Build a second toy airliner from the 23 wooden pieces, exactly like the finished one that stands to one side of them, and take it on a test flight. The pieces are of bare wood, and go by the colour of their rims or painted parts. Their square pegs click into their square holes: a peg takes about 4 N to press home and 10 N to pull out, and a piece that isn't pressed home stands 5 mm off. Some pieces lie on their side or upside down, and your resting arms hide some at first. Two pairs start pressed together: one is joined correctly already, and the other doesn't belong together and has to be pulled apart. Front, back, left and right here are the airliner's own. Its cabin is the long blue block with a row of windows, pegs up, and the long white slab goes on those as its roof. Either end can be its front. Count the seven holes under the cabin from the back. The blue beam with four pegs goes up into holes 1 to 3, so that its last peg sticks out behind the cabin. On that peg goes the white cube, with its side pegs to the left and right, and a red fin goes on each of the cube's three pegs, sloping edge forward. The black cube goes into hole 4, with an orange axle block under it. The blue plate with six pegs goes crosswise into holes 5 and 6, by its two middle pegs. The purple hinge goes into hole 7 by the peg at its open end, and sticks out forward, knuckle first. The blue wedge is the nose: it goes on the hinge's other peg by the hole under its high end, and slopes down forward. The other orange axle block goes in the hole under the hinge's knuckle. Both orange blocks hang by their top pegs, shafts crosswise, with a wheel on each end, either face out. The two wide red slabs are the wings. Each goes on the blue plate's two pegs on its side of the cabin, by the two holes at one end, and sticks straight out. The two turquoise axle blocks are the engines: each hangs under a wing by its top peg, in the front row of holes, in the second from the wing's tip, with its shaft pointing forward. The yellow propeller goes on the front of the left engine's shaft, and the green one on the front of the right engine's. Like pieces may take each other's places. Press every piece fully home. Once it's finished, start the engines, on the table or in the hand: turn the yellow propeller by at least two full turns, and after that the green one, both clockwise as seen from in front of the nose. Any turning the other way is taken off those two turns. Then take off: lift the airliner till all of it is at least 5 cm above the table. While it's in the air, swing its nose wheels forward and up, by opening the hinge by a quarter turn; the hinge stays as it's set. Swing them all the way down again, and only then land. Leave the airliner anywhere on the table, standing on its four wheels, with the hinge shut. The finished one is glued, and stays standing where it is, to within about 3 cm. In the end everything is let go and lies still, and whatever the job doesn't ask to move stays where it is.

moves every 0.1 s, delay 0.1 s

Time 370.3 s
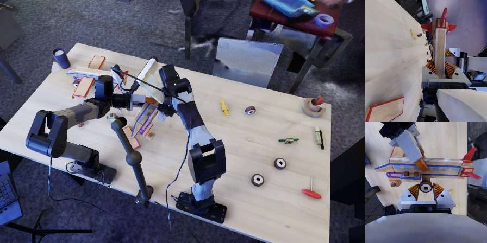C558 R493710395482592535550478584051 L478710404599516505517408464031

R502534498490502495490 L505453465515522487490
R502535498490502495490 L505453464515522487490
R502535498490502495490 L505454464515522487490
R502535498490502495490 L505454465514522488490
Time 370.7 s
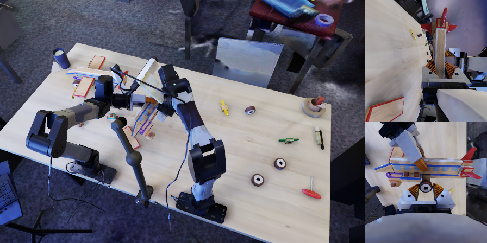C558 R493710395483592535551478583051 L478710404599516505517408464031

R500500500500500500490 L500500500500500500490
hold
L500499499
R500503500 L501498498
R500503500 L501498498
R500503500 L500498498
R501500499 L500498498
R501497498 L500498498
R501496498 L500499498
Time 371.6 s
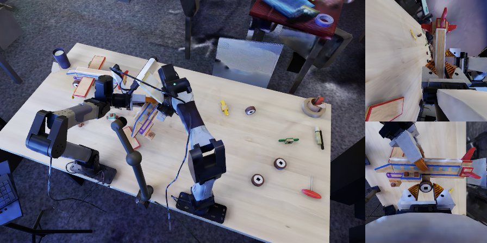C558 R493709395483592535551478583051 L478709404599516505517408465031

R501494498500500500490 L500499499
R500493499501500500490
R500492500502500501490
R500490500503500501490 L500503500
